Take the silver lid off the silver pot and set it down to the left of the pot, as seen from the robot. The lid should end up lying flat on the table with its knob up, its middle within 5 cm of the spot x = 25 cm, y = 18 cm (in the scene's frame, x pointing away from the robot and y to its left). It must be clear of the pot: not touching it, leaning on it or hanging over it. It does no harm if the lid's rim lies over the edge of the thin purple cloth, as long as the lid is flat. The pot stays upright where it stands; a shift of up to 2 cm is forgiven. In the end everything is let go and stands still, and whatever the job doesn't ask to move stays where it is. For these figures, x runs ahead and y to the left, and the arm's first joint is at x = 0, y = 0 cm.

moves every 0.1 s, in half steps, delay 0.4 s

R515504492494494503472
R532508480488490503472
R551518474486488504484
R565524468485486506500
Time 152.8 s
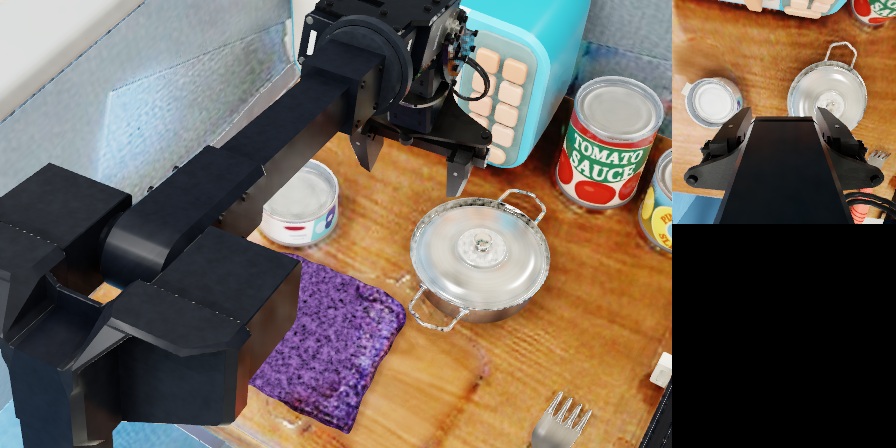C551 R514625362507598517408500540056

R551530472483488508500
R538532480483488506500
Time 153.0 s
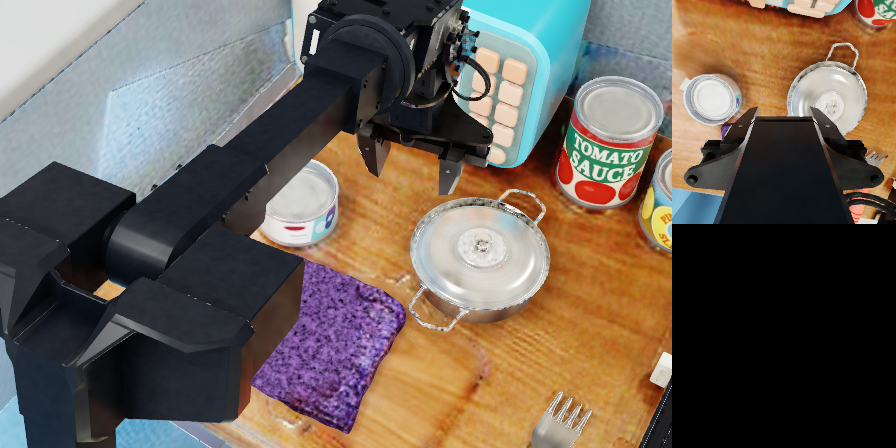C551 R515626361506599514406500535037

R519526488488490503500
R509518493492496501500
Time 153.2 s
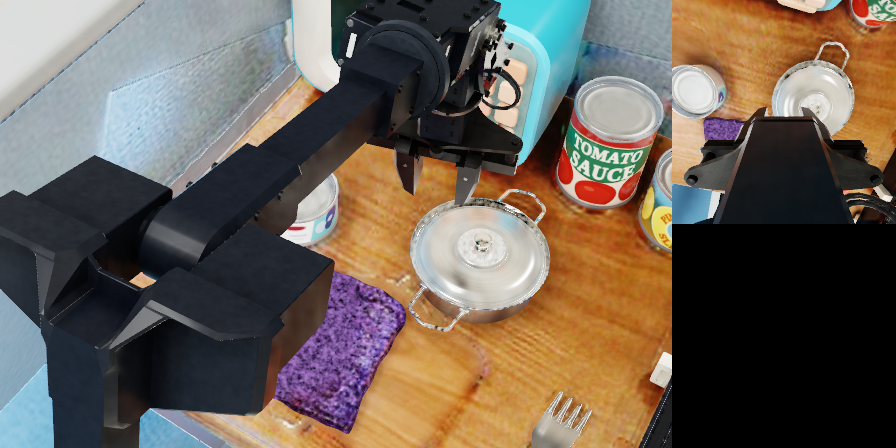C551 R520628359504599510404501528029

R505506493
R505500493
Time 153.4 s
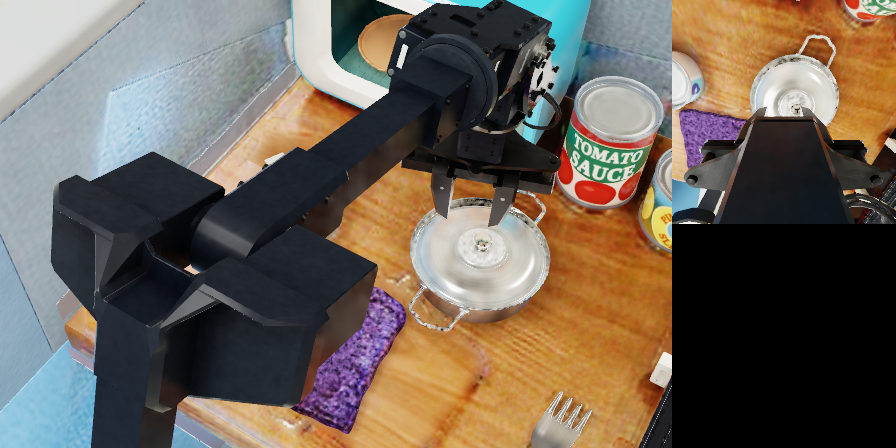C551 R525631357501600504403500523029

R504496496
R503496494
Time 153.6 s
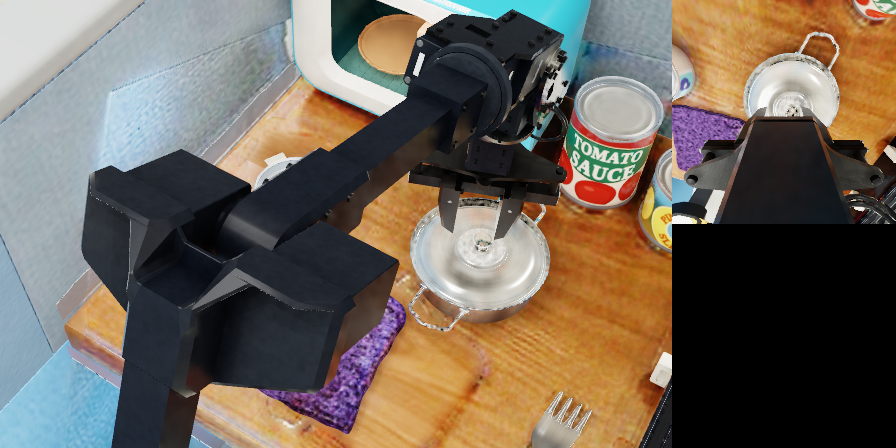C551 R526634357498600501402498519029

R503496494
R506496495
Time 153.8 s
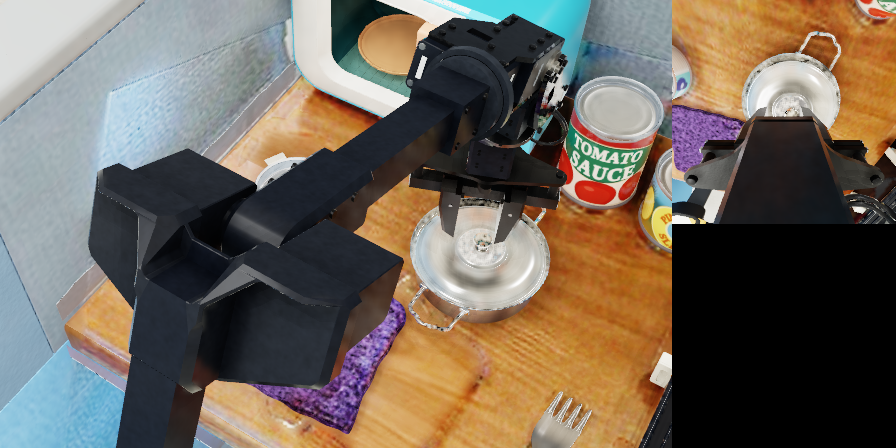C551 R526635357498600500402498519029

R504496496
R502498496
hold
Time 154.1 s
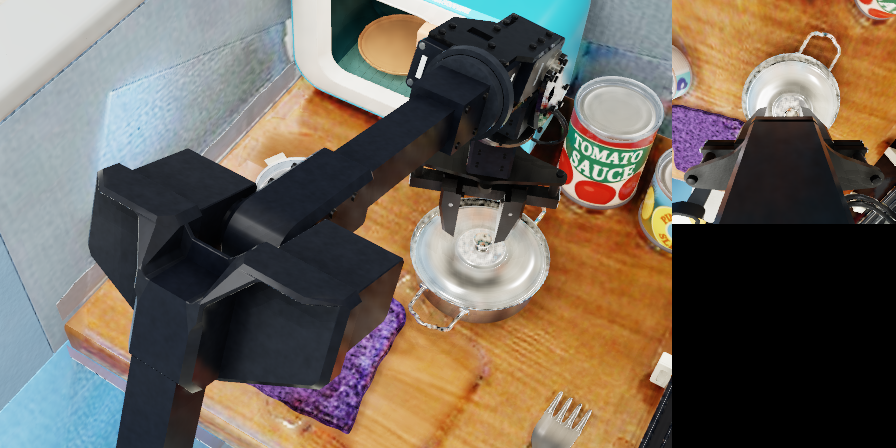C551 R526635357498600500402498519029

hold
hold
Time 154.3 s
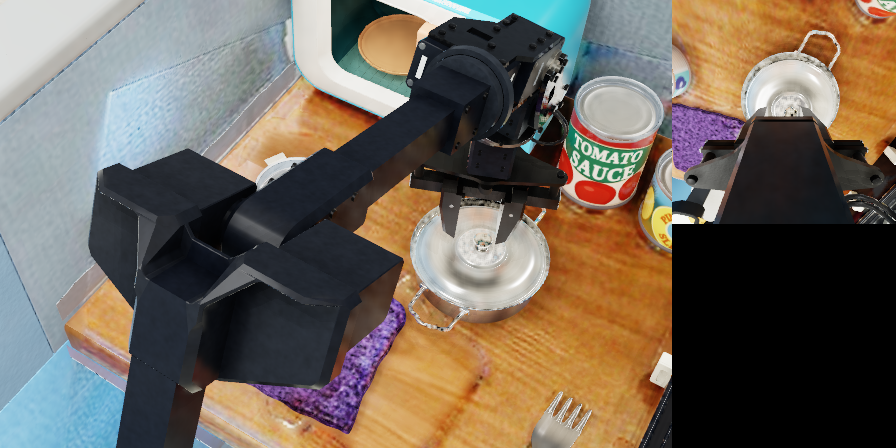C551 R526635356499600499402499519029

hold
R509504507502500500500
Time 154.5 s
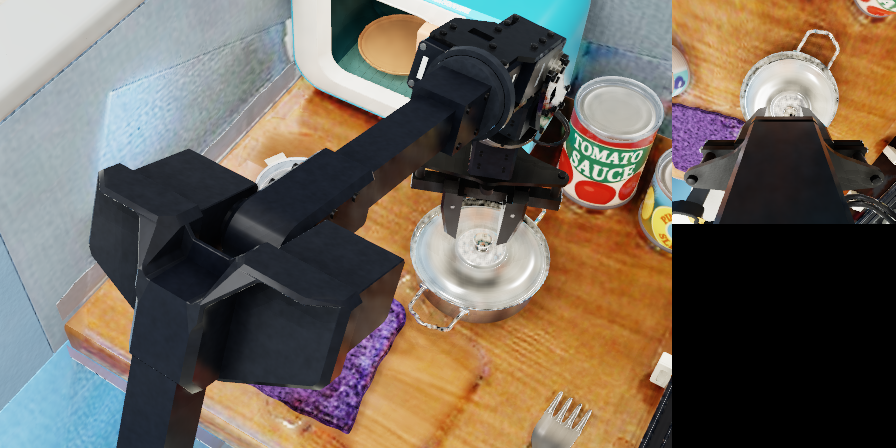C551 R526635356499600499402499519029

R516506514506500497500
R509520507502502500500
R498534498498500504500
R496532498498500504494
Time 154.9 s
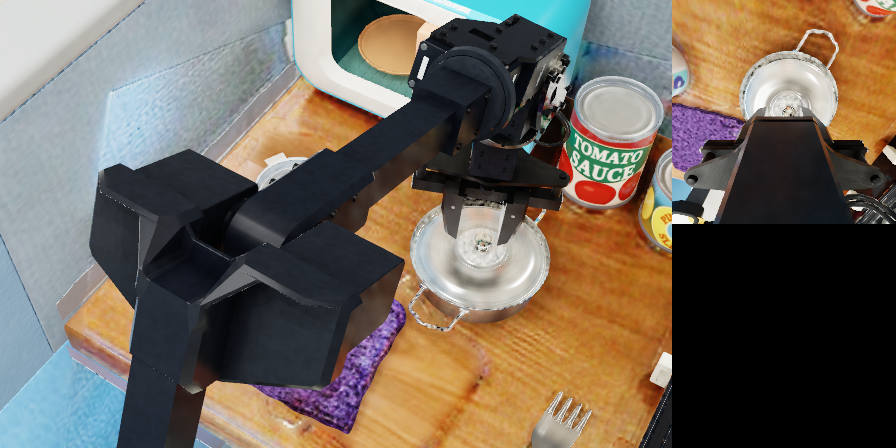C551 R526635356499600499402499519029

R498522500500500500494
R498516500500500500474
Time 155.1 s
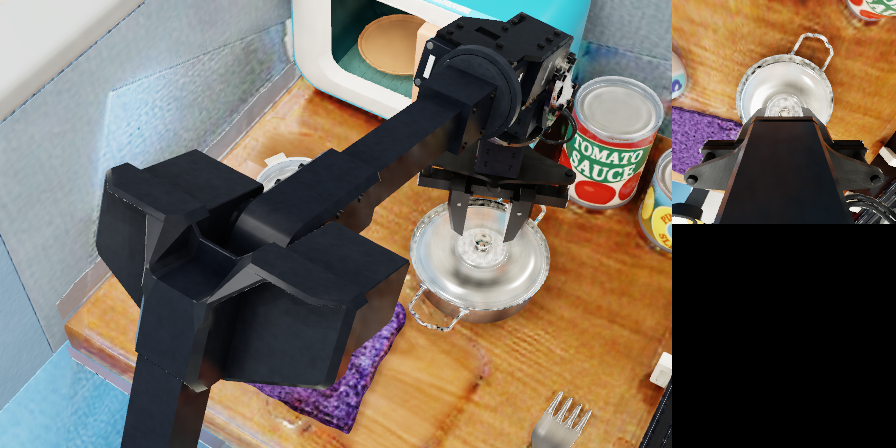C551 R528635357499600500402499519029

R496510500500500502477
R498506500500500502488
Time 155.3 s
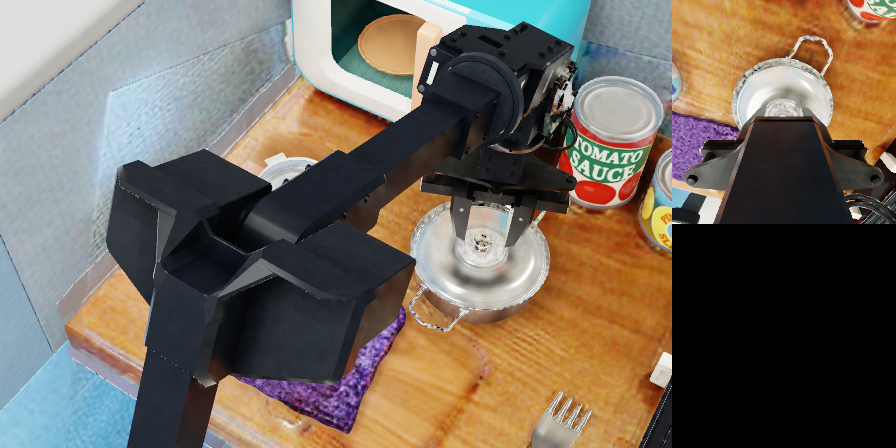C551 R528637357499600500402499519027

R498506500500500500488
R498506500500500500488
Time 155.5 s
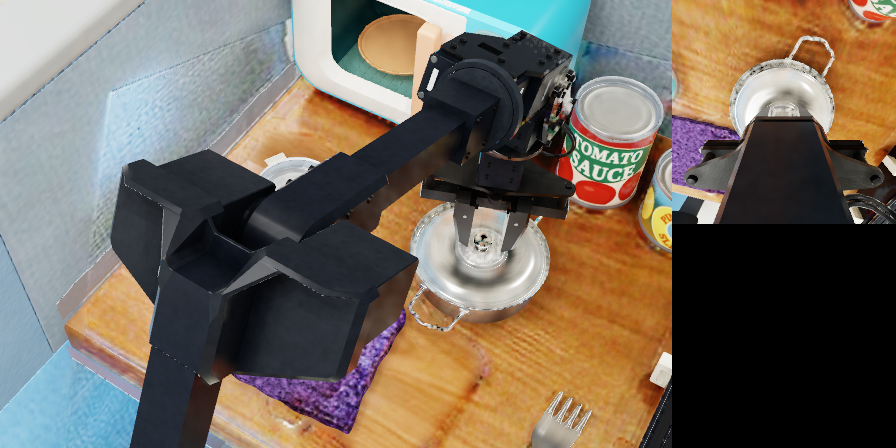C551 R528638357499600500402499519018

R498506502
R498506500
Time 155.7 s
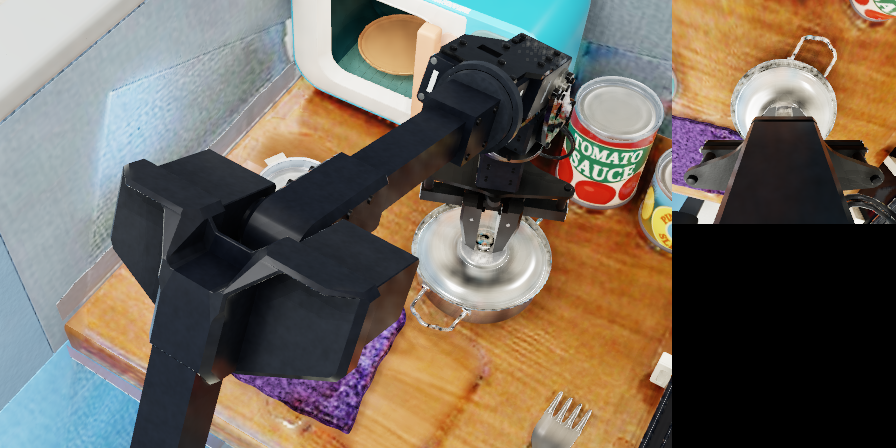C551 R528639357499600500402499519013

R498504500
R500504500
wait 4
R502480502504500498490
R505458506506500495490
R495446507
R489440507
R449448498502498500490
R414460492
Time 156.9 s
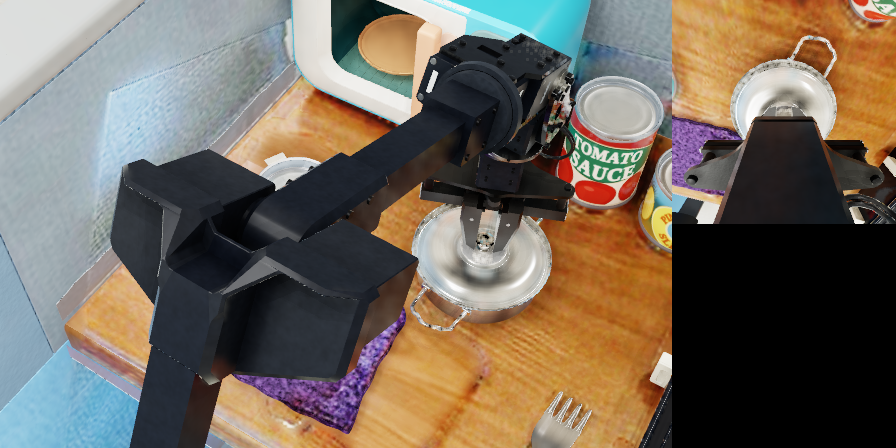C551 R528639357500600501402499519013

R392470492
R391480498502494500490
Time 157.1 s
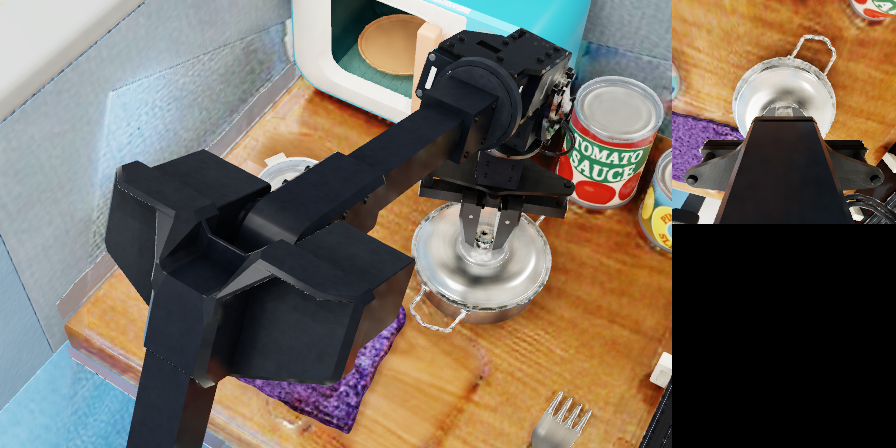C551 R527636356499600500402499519013

R397482498
R399482496
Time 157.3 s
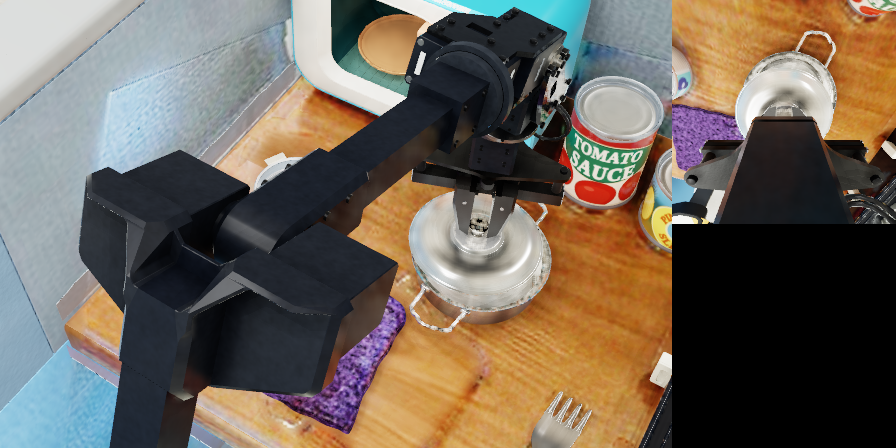C551 R521632355499600500402499521013

R397482496504494498490
R397482496504494498490
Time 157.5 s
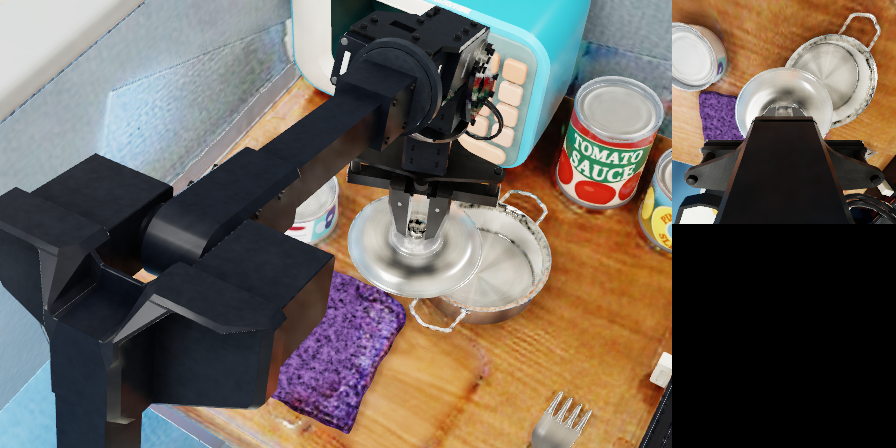C551 R513632354499600500402499521013

R397500496504494498490
R397518496504494498490
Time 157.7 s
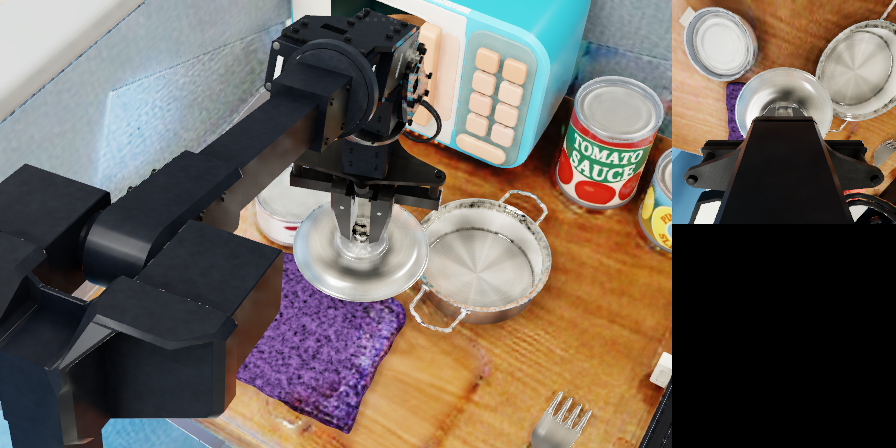C551 R501632353499600499402499521013

R421534495500494500490
R449542498498494502490
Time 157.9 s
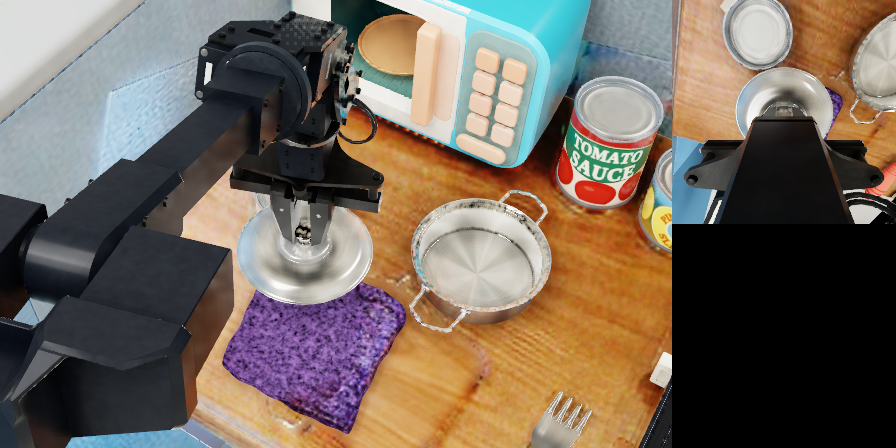C551 R491631353499600499402499521013

R476532501
R492526499
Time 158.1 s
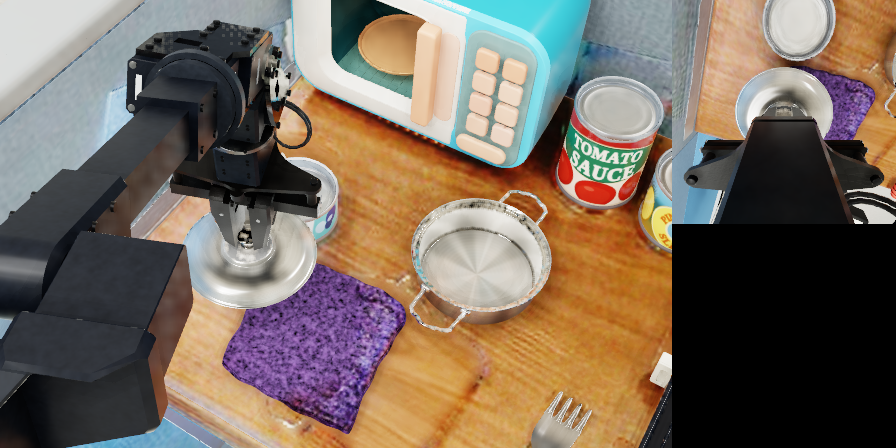C551 R483633352499600500402499521013

R494518501
R494516503
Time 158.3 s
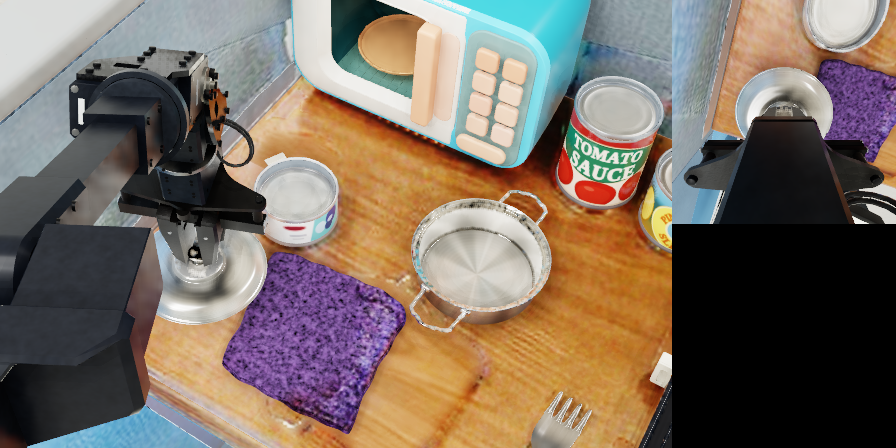C551 R476637352500600501402499519013

R494512501
R494508501
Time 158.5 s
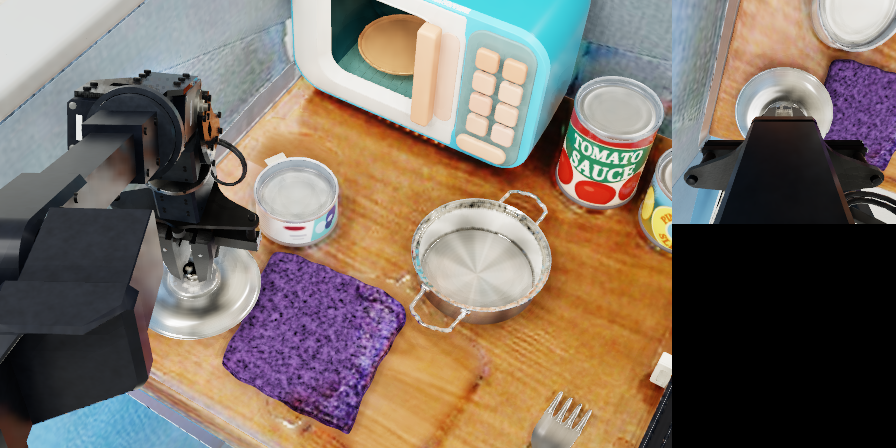C551 R475641352500600500402500519013

R494504501
R494502501
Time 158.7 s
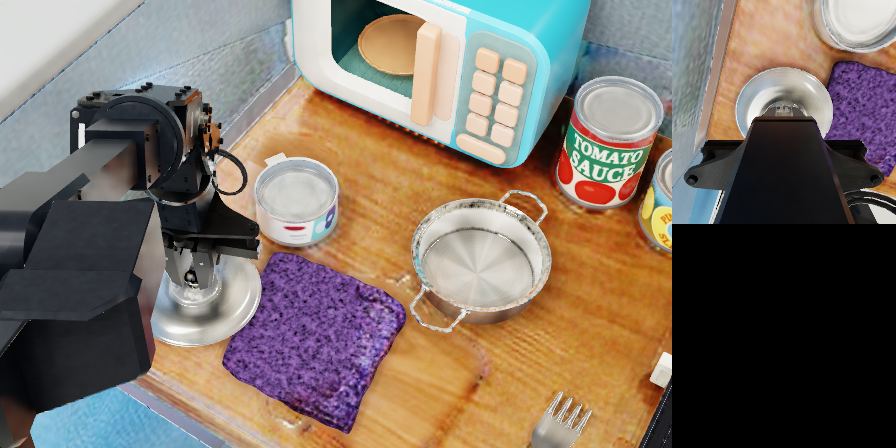C551 R475643352500600500402500519013

R494502499
R494502499
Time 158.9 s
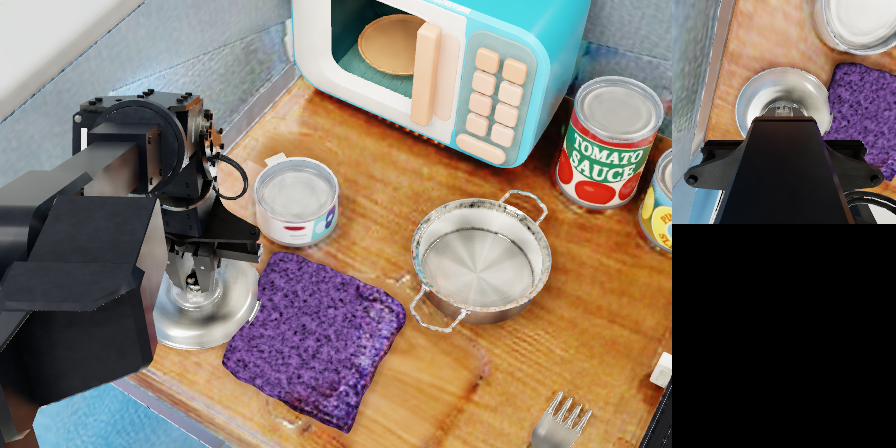C551 R475644352500600501402500519013

R494502501
R494502501
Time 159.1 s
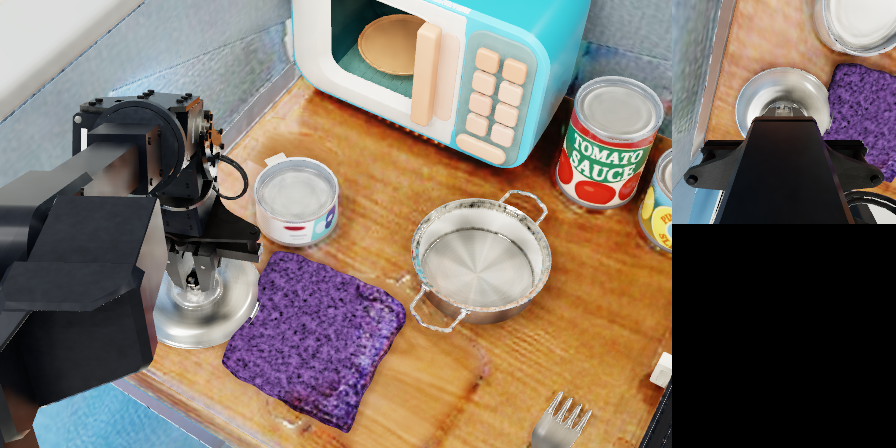C551 R475644352500600501402500519013

R494502499
R494502501
R496500498
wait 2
R498500500498498500514
R498500500498500500511
R500500502500500498508
R506494503
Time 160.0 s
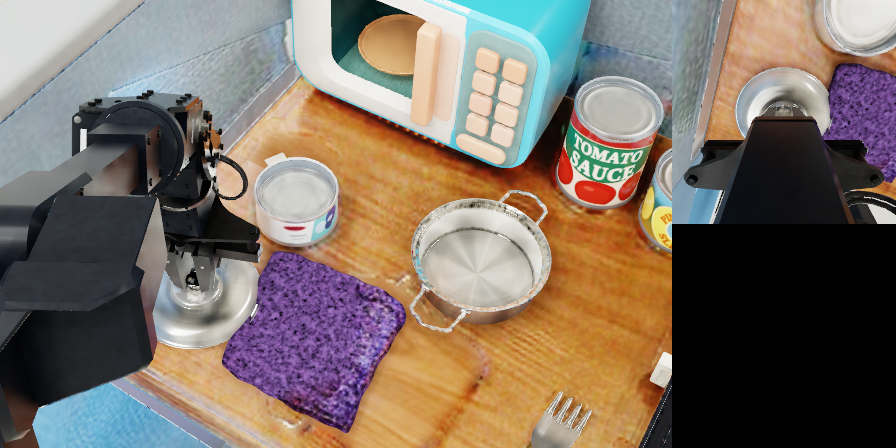C551 R475644352500600501402500519013

R506496501
R504496502
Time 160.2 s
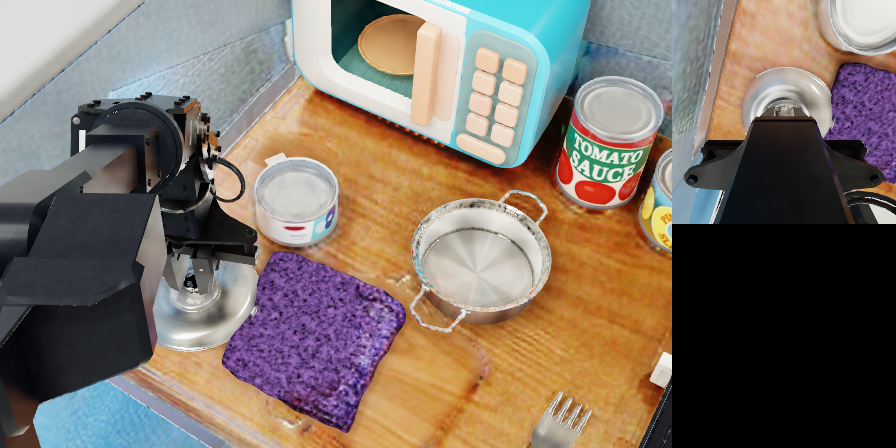C551 R474645352499600500402499518023

R505472509504502500516
R508450515508502499516
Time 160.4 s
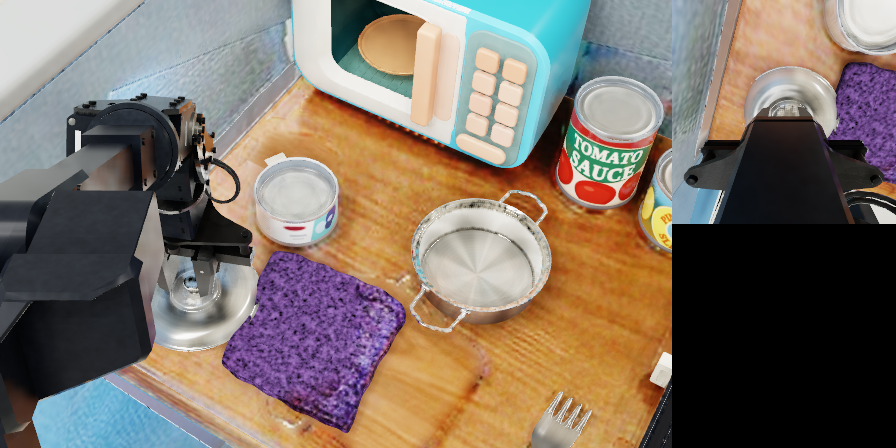C551 R474645352499600500402499518023

R513434509508502499525
R517416506508502499518
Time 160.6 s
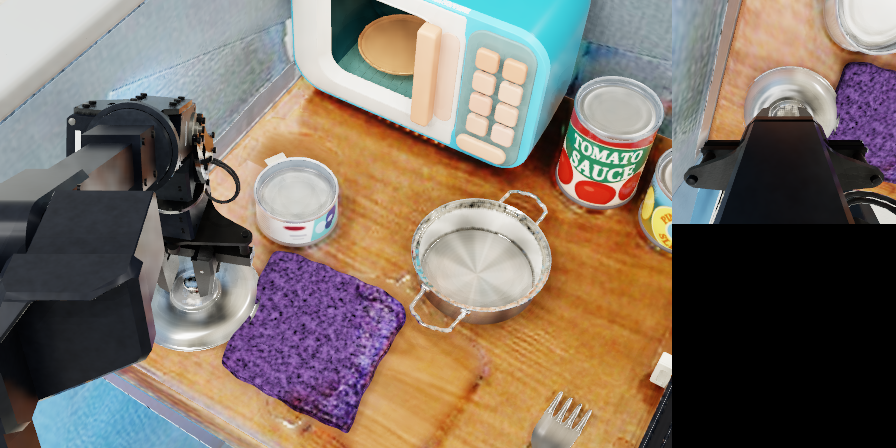C551 R474645352499600500402499518023

R518426500508500499509
R522440499508502497500
